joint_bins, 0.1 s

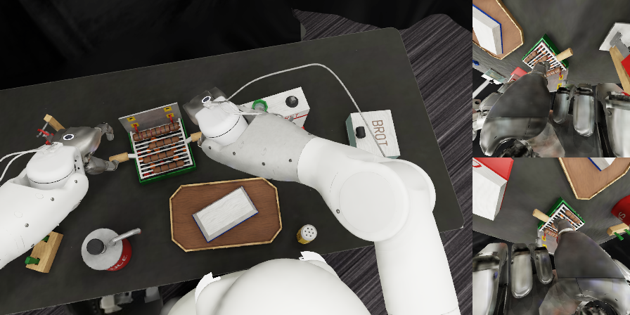R joints 102 6 -48 62 -48 6 -23, 548 96 137, 0 4 -100, -98 -18 0, 50, tips -46 -72 202, -44 -133 202, -17 -80 100, 3 -81 93, 21 -87 83. L joints 101 -58 -43 90 -70 -4 -15, 510 309 138, 4 -20 -98, 98 20 0, 50, tips -39 74 200, -39 136 201, -12 80 100, 8 81 93, 26 87 83. Camera 179 44 1070, 30 -3 -95, -9 -100 0

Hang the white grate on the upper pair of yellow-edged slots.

128 129 128 127 128 130 128 133 128 128 128 128 128 128 128 128 128 128 128 128 128 128 128 128 128 128 128 128 128 128 133 128 128 128 128 128 128 128 128 128 128 128 128 128 128 128
